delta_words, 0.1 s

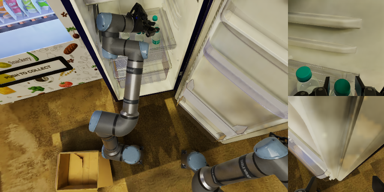R 528 763 66, 5 87 49, 99 0 -10, 88. L 24 793 639, 74 57 35, 45 -4 -89, 44. Camera 1490, -4 95 30, 100 5 0

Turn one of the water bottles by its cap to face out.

L right 7 down 17 away 2 tipaway 1 cw 2 tipright 2 close 1
